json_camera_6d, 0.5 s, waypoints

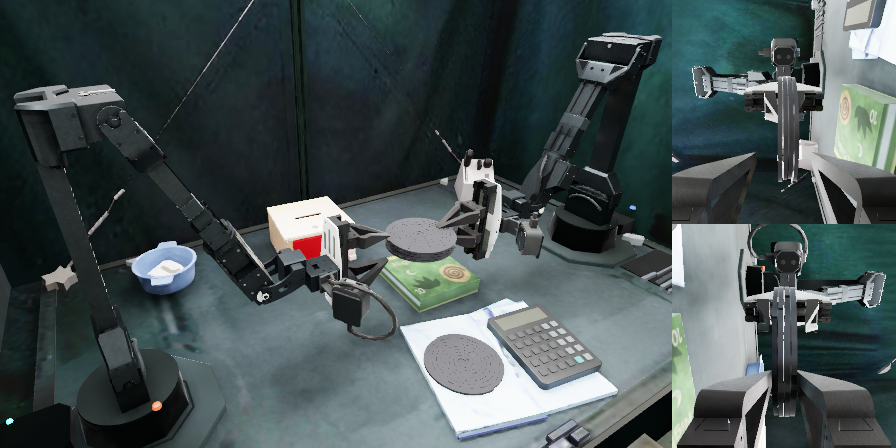R 188 12 760, -89 24 -39, -2 -87 -48, 17. L 75 41 703, 89 -22 40, 0 88 47, 45. Camera 509, -1 -88 -48
{"right": {"position": [0.188, 0.012, 0.760], "rotation": [0.452, 0.423, -0.785, -0.022, -0.875, -0.484], "gripper": 0.017}, "left": {"position": [0.075, 0.041, 0.703], "rotation": [0.454, 0.420, -0.786, 0.003, 0.881, 0.473], "gripper": 0.045}}

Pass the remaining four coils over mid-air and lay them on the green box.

{"right": {"position": [0.188, 0.012, 0.760], "rotation": [0.451, 0.421, -0.787, -0.023, -0.876, -0.482], "gripper": 0.000}, "left": {"position": [0.098, 0.038, 0.713], "rotation": [0.451, 0.425, -0.785, -0.003, 0.880, 0.475], "gripper": 0.046}}
